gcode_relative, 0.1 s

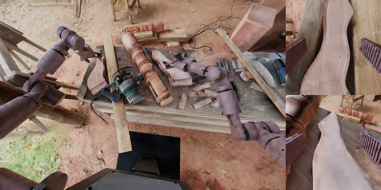R 671 -79 114, 65 54 -54, 64 -77 0, 81. L 644 440 85, 30 8 -95, 28 -96 1, 81. Camera 143 -14 740, 38 11 -92, 13 -99 -7

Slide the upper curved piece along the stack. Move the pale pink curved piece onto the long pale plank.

T1 G91 G1 X5.0 Y4.8 Z-9.0
T2 G91 G1 X4.2 Y0.3 Z-9.2
